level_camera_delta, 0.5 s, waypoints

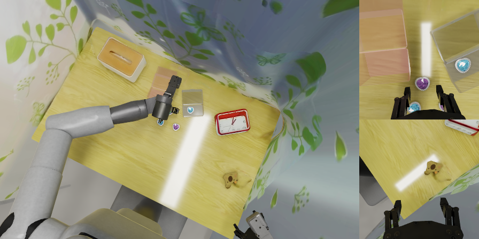R 224 844 -212, -25 88 40, 85 0 53, 72. L -47 1043 220, 8 98 20, 95 -1 -33, 49. Camera 1096, 0 99 16, 100 0 0

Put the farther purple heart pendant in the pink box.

R499512495497496498500 L500500500500500500500
